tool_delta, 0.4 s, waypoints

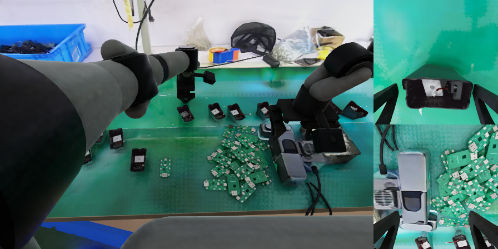R 252 344 292, 3 100 0, -100 3 3, 78. L -8 455 623, -2 95 31, 3 31 -95, 85. Base. Camera 505, 0 72 69, 100 1 0

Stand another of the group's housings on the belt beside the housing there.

R500500500500500500499 L504502499500501502502 B500500500
